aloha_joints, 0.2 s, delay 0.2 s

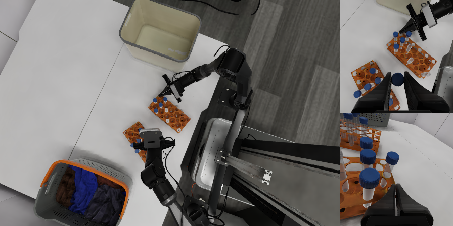R joints -3 115 -37 -58 -57 -4, 384 -178 71, 62 67 -40, 78 -55 28, 0. L joints -34 94 -81 -24 52 40, 320 21 242, 26 -53 -81, -89 -45 1, 20. Camera 270 8 1033, 3 -12 -99, -92 -39 1
[-0.589, 1.645, -1.408, -0.417, 0.910, 0.696, 0.20, -0.048, 2.011, -0.638, -1.011, -1.003, -0.071, 0.00]

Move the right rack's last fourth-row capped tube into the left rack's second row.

[-0.478, 1.493, -1.207, -0.377, 0.812, 0.617, 0.08, -0.052, 2.023, -0.631, -1.021, -0.984, -0.068, 0.00]
